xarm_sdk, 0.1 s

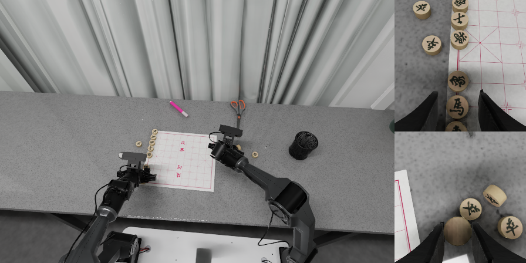R 387 -57 44, 51 -14 -85, -25 -97 1, 25. L 264 284 54, 64 -3 -77, -4 -100 0, 36. Camera -116 43 905, 56 3 -82, 6 -100 0
right.set_servo_cartesian([386.7, -57.4, 44.3, 179.2, -32.0, -14.3])
right.set_gripper_position(212)
left.set_servo_cartesian([263.6, 283.8, 53.5, -180.0, -39.8, -2.3])
left.set_gripper_position(309)

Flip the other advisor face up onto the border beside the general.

right.set_servo_cartesian([384.8, -57.6, 59.9, 179.9, -32.1, -15.0])
right.set_gripper_position(150)
left.set_servo_cartesian([263.5, 284.0, 56.8, -180.2, -40.1, -1.8])
left.set_gripper_position(310)
